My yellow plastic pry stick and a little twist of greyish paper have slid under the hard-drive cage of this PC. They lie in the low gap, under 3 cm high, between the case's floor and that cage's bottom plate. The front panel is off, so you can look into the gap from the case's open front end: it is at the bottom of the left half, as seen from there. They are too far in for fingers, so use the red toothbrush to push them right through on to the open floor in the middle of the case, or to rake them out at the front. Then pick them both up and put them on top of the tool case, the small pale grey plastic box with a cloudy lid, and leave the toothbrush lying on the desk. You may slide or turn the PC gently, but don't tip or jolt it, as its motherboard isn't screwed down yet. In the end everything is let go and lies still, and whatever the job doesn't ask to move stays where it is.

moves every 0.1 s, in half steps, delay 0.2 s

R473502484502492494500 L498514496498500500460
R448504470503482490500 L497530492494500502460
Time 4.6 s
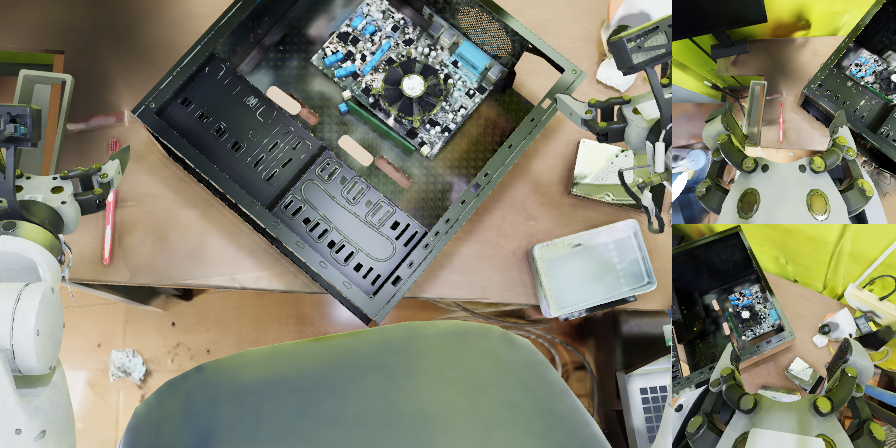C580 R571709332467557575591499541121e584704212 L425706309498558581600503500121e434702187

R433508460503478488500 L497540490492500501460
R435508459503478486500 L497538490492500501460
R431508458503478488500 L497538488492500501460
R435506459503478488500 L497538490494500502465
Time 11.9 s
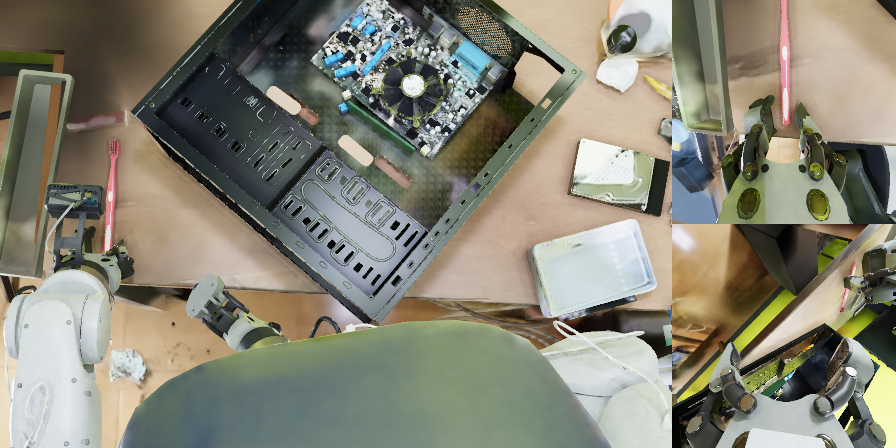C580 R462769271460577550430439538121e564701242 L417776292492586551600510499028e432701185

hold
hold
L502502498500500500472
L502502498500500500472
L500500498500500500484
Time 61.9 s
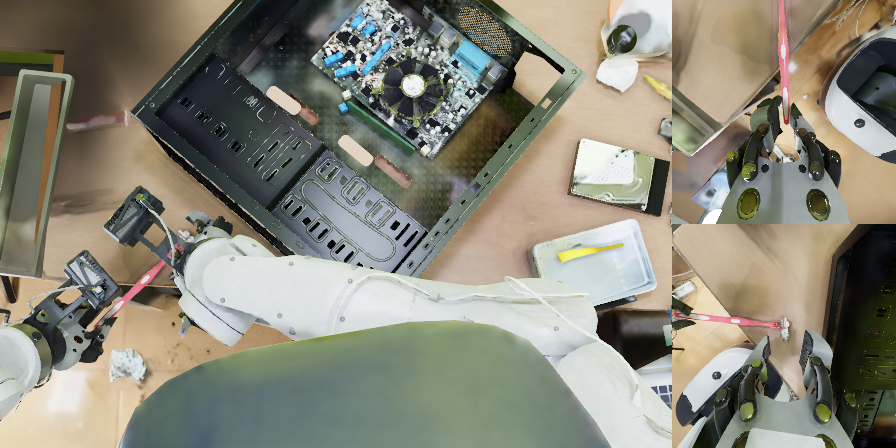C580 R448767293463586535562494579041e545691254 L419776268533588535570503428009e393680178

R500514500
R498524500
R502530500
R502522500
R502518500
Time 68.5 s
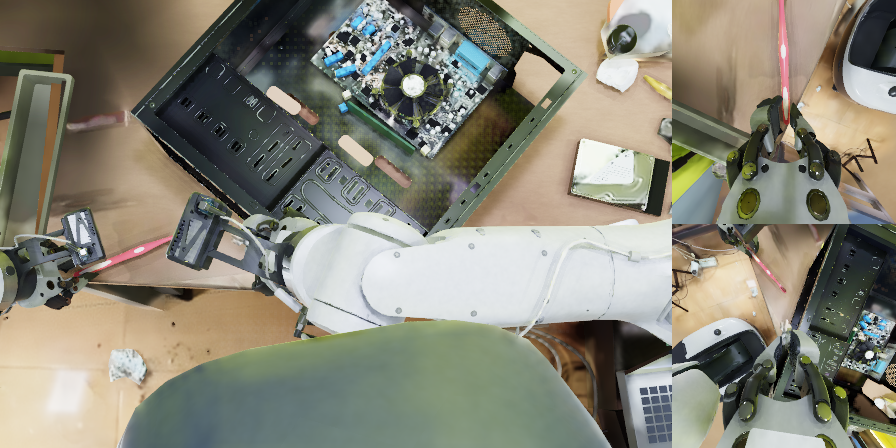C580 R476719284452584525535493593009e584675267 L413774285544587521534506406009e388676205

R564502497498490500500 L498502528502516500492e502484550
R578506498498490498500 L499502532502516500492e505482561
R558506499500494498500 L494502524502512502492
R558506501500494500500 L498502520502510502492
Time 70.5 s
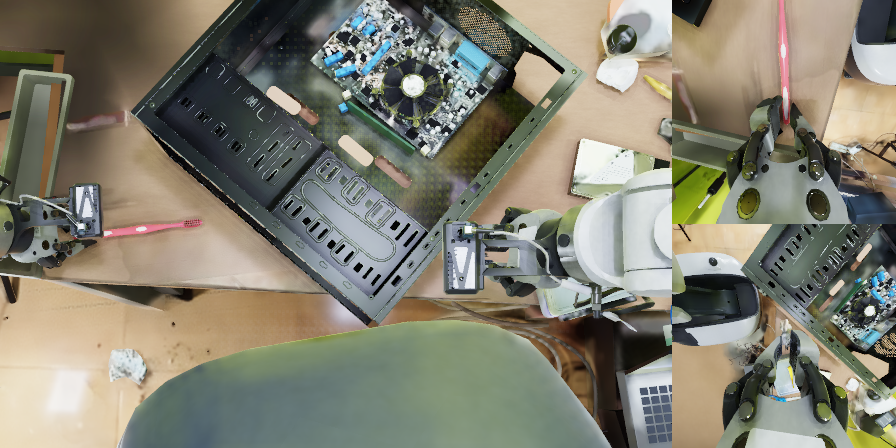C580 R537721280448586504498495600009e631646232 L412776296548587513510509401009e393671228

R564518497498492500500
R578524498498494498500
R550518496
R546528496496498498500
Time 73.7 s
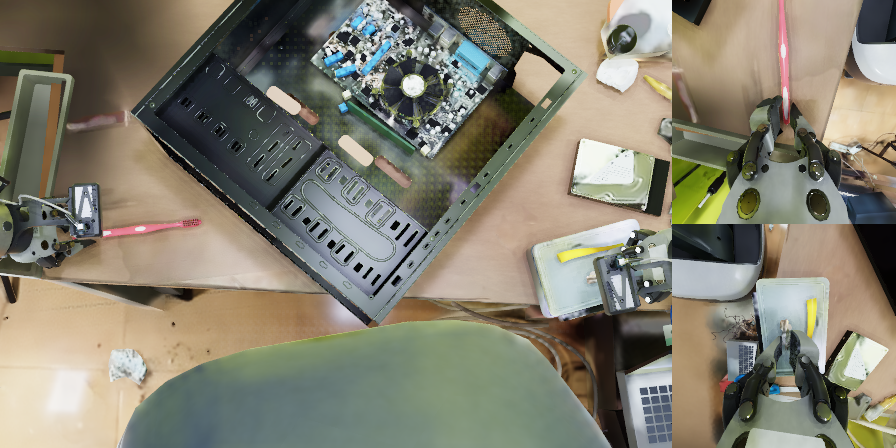C580 R586764280451587494480496598009e630650231 L411776296547587513510509401009e392666232

R498504496
R498502496
hold
hold
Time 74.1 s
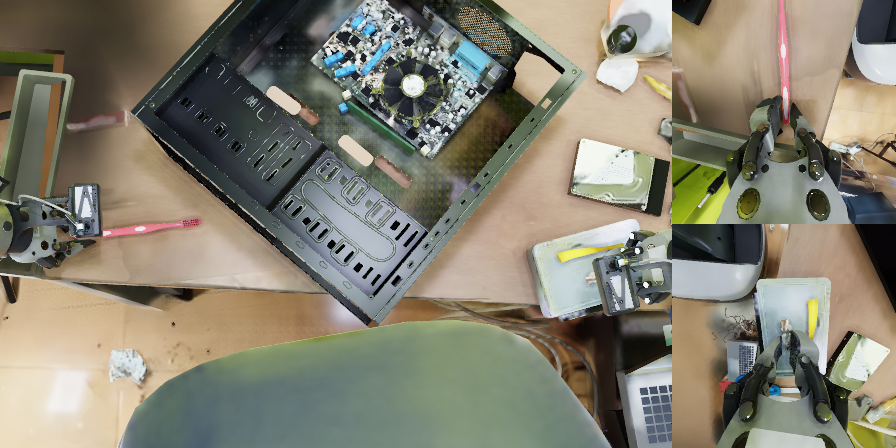C580 R586764280451587493480496598009e630651232 L411776296548587513510509401009e392666232

hold
R500500500500500502517 L500500502500500500520
R500500500500500502517 L500500502500500500520
R502502500500500500513 L500500500500500500516
hold
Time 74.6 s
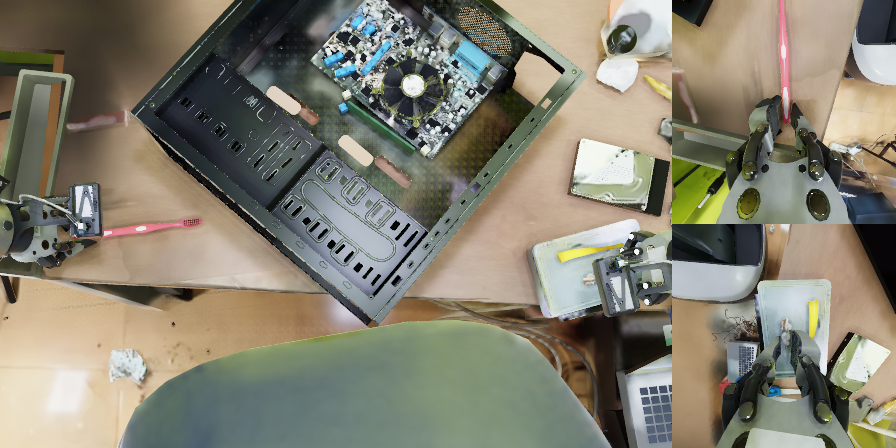C580 R586764280450587493480496598018e630651231 L412776296548587513510509401018e392666232

hold
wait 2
R500470500 L498470500
R500438500 L498438500
R511410509 L492410503
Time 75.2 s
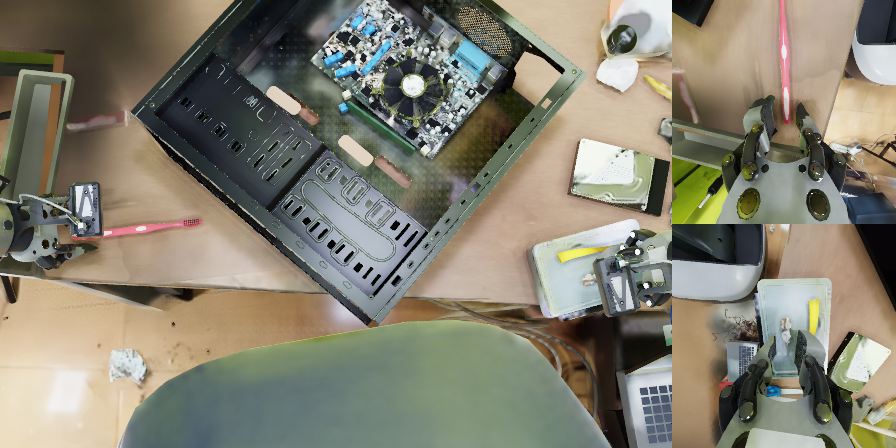C580 R586764279450586493480497598025e631650231 L412775296548587513510509401027e391665231

R519400512 L490400503
R523394510 L484396501
R521392510 L484394503
R515434509 L490436503
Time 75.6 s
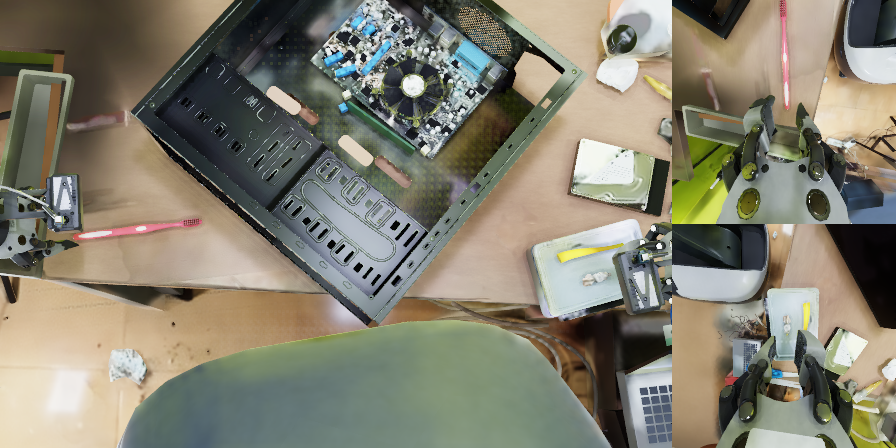C580 R587747279450586492479497598025e633642226 L410759295547587512510508401027e383656225

R507474509 L498476506
R502494502 Le500492506
R500496502 Le501492508
R500496502
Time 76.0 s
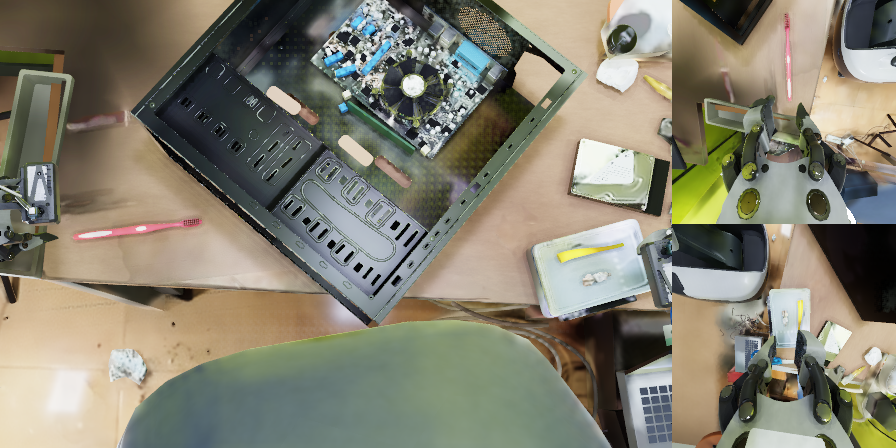C580 R590737280450586493480496598025e634636221 L408748295548587513510509401027e379650221

R500496502
hold
hold
hold
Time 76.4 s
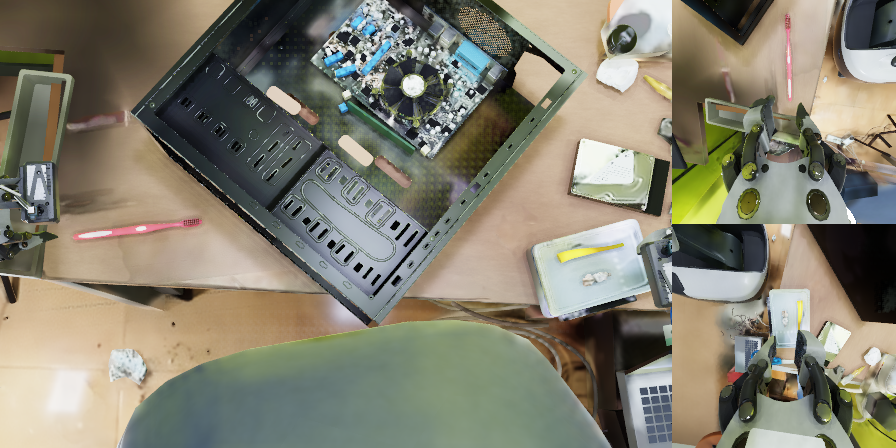C580 R590737280450586493480496598025e634636221 L408748296548587513510510401027e379649222

hold
hold
hold
hold
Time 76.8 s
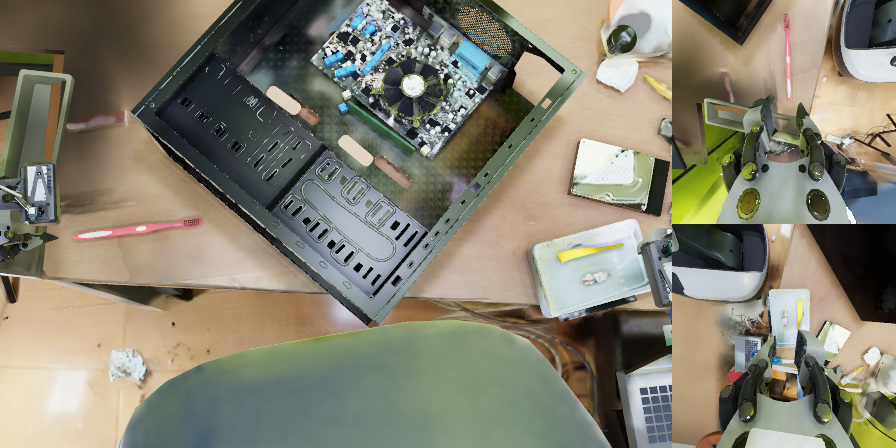C580 R590737280450586493480496598025e634636221 L408748295548587513510509401027e379649222

hold
hold
hold
hold
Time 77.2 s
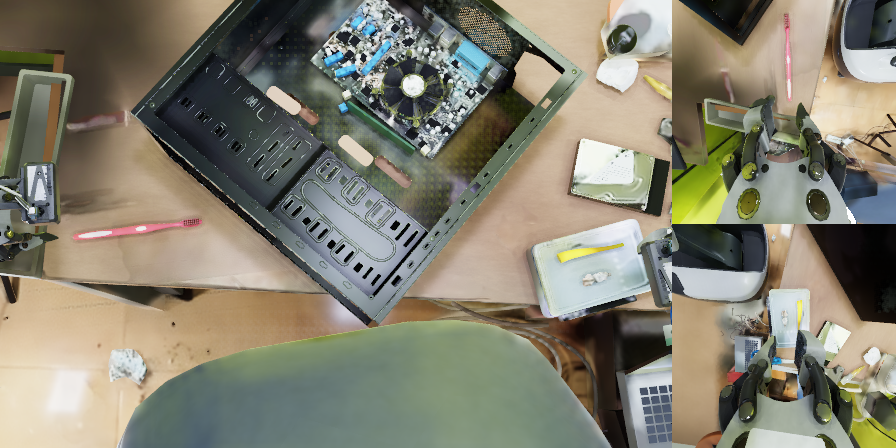C580 R590737280450586493480496598025e634636221 L408748295548587513510509401027e379649222

hold
hold
hold
hold
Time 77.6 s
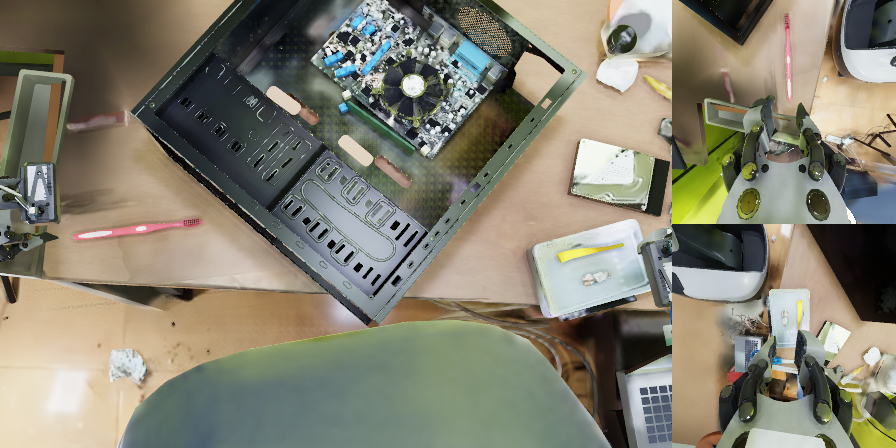C580 R590737280450586493480496598025e634636221 L408748295548587513510509401027e379649222

done
